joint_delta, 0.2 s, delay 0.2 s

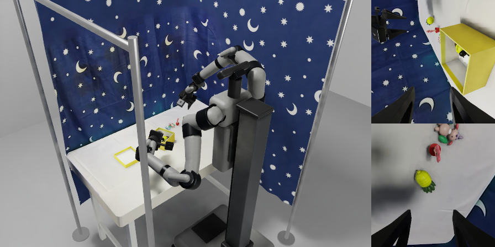R joints -93 25 -111 -78 25 15 -33, 494 -138 131, 26 1 -97, 91 34 25, 47. L joints 37 39 38 -132 -52 -68 -15, 335 186 141, 54 -78 -33, -3 37 -93, 40. Camera -893 1037 1241, 63 -53 -56, -65 -76 0

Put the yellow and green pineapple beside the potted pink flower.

done
